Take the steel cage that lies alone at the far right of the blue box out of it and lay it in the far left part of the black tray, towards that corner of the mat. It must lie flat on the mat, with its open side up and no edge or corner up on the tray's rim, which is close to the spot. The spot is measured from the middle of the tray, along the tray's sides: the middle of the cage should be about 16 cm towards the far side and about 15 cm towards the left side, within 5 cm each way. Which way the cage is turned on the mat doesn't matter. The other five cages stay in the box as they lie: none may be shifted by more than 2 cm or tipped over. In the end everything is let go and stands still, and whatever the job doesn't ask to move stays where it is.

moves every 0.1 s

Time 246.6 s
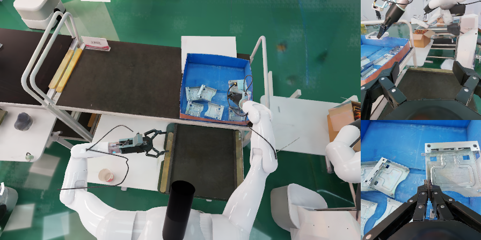C563 R588733419497568573600497507002e594685297 L493717333599506513513503401095e384721268

R498490454499489500498
R497488447499488500498
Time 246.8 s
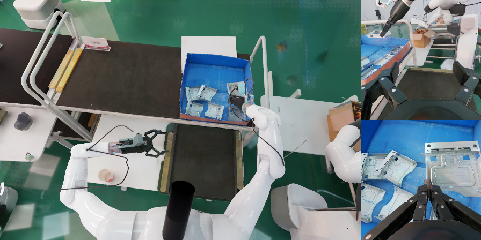C563 R585730410490568573599497516002e601686292 L493717333599506513513503401095e384721268

R496490441498486500498
R495492440498486500498
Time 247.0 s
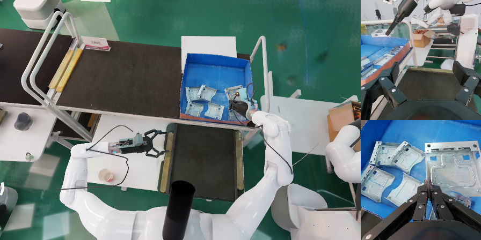C563 R583728398482569571596497527002e607687285 L493717333599506513513503401095e384721268

R494493439499486500498
R493495439499485500498
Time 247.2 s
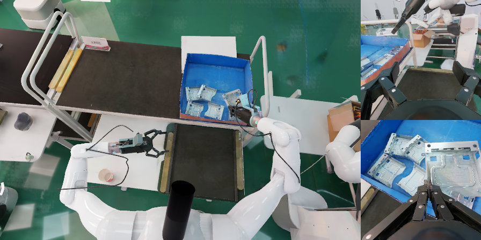C563 R580726387475569568592497538002e612687279 L493717333599506513513503401095e384721268

R493500439498484500498
R491501439498484500498e523495463
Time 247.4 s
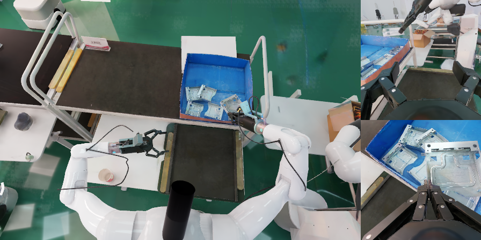C563 R577726375466570563587497550002e616687273 L493717333599506513513503401095e384721268

R489505439498484500498e521496461
R489503441500484500498
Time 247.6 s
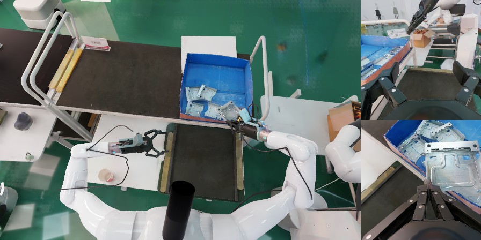C563 R574726366461570560582497558002e620686267 L493717333599506513513503401095e384721268

R487510442499484500498
R485518441498483499498
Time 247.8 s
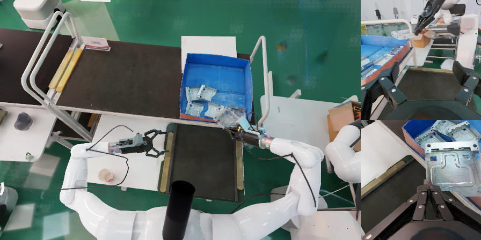C563 R570728353452570553571496570002e622688260 L493717333599506513513503401095e384721268

R484527449498484499498
R483532456498485500498e508505475
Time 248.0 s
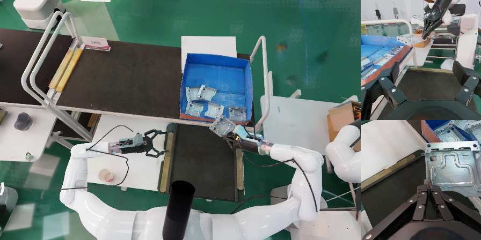C563 R566733343447571546562495578002e624689256 L493717333599506513513503401095e384721268

R482542467498486500498e506506481
R481547476498487500498
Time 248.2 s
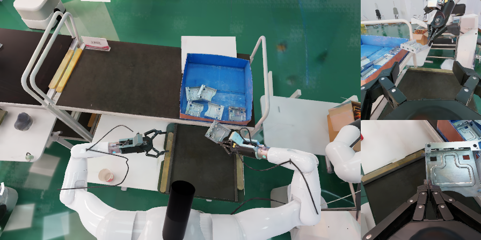C563 R562741338442571541553495584002e625691253 L493717333599506513513503401095e384721268

R479555485498489499498
R477559491497491499498
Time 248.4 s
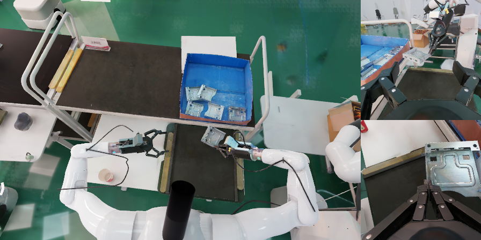C563 R558752337440572536547495588002e624694253 L493717333599506513513503401095e384721268

R474559497498493500498
R473559501498494500498
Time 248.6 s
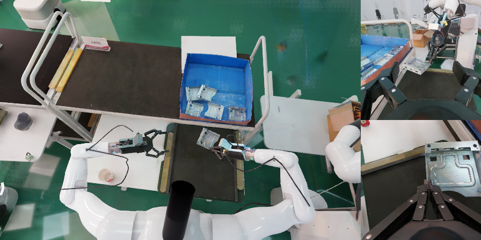C563 R553763338439572533543495590002e623697255 L493717333599506513513503401095e384721268

R473558504498496499498
R472556508498497499498
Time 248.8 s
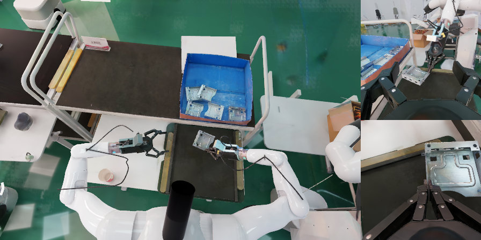C563 R548774340439573531540495591002e622702259 L493717333599506513513503401095e384721268

R472551511
R474547513
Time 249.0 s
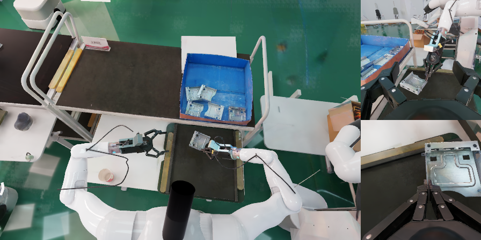C563 R543784343439573530540495592002e619706263 L493717333599506513513503401095e384721268

R473545520
R472545525499500499498
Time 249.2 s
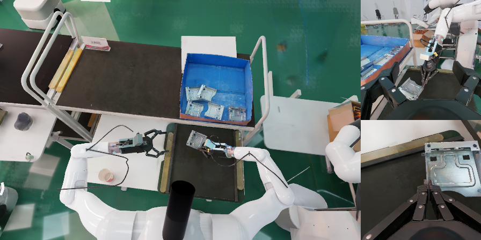C563 R539793348439573531540495591002e614711269 L493717333599506513513503401095e384721268

R472542529499501499498
R472539531499501500498
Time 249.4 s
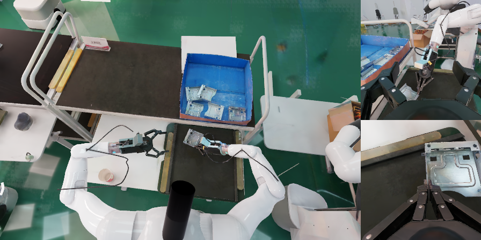C563 R534801355440574531541495591002e609716275 L493717333599506513513503401095e384721268

R478535526
R480531519498501500498
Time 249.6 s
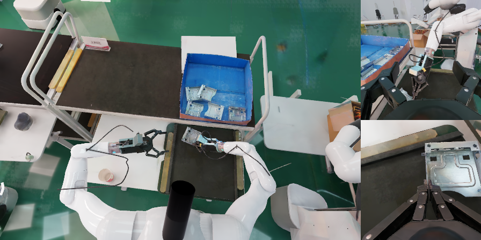C563 R531807361441574532542495591002e602720280 L493717333599506513513503401095e384721268

R485523512
R489517509
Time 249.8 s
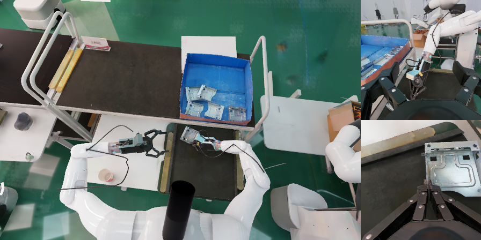C563 R529812364441574532543495590002e598722283 L493717333599506513513503401095e384721268

R494509503
R495503498
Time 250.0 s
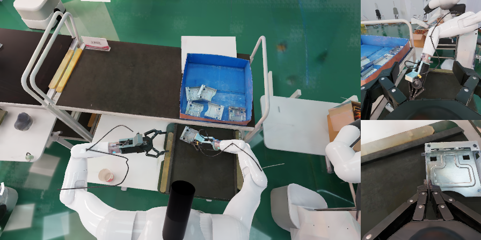C563 R528813365441574531543496590002e596722285 L493717333599506513513503401095e384721268

R497500497
R498501497
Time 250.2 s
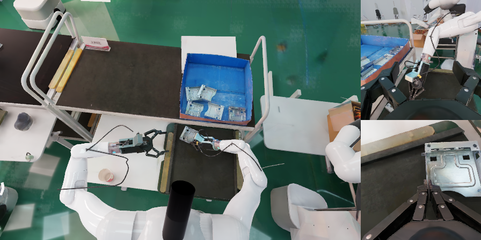C563 R528813365441574531543496590002e596722285 L493717333599506513513503401095e384721268

R499501497
R499501497
R499500498
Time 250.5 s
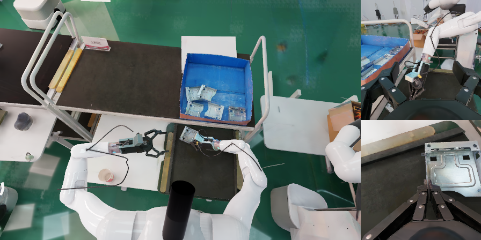C563 R528813365441574531543496590002e596723285 L493717333599506513513503401095e384721268

hold
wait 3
R499503500
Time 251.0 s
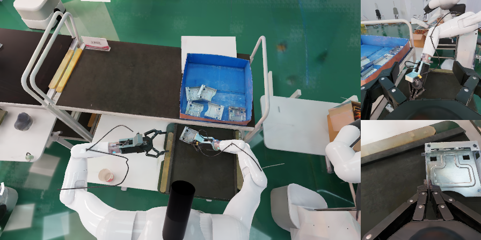C563 R528813364441574531542496590002e596723285 L493717333599506513513503401095e384721268

R498506501
R497507501
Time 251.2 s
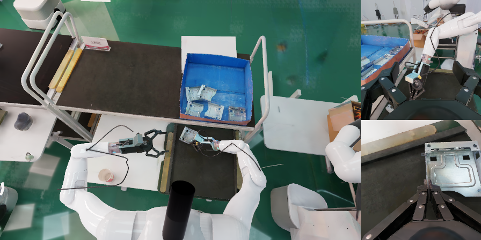C563 R527814364441574531542496591002e595723285 L493717333599506513513503401095e384721268

R497506501
R497506502
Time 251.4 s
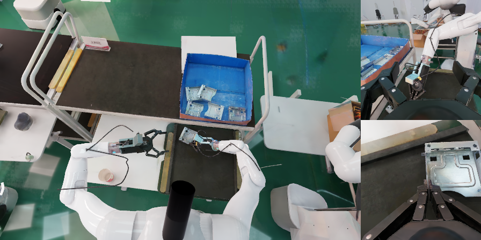C563 R527816364441574531542496591002e594724285 L493717333599506513513503401095e384721268

R498506502
R498506502
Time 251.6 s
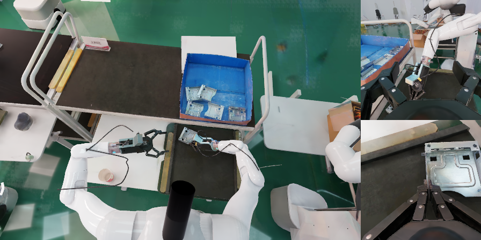C563 R526817365441574531542496591002e593724286 L493717333599506513513503401095e384721268

R498507502
R498506501
